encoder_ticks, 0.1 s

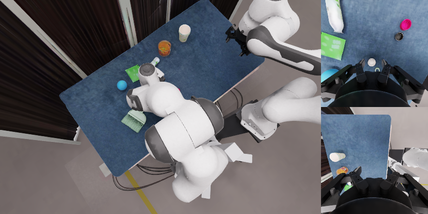R joints 0 -40 0 -153 0 113 44, 336 -251 316, 1 0 -100, -100 -2 -1, 85. L joints 5 16 -14 -141 9 157 16, 471 166 50, 0 0 -100, -98 -22 0, 56. Camera 157 336 1144, 18 -15 -97, -60 -80 1
2053,1588,2047,310,2043,3336,2549,85,2108,2234,1892,440,2156,3833,2225,56

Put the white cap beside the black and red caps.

2053,1588,2047,310,2043,3336,2549,85,2111,2235,1895,442,2154,3832,2224,56
